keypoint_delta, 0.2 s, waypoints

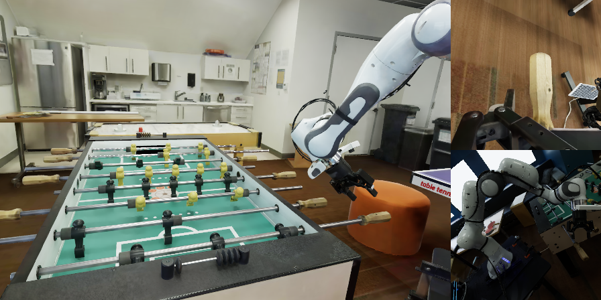R 507 359 855, 74 65 -18, 29 -54 -79, 88. Camera 500, 1 25 97, 100 -6 0

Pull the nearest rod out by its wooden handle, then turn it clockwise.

R498491503499503490498496494
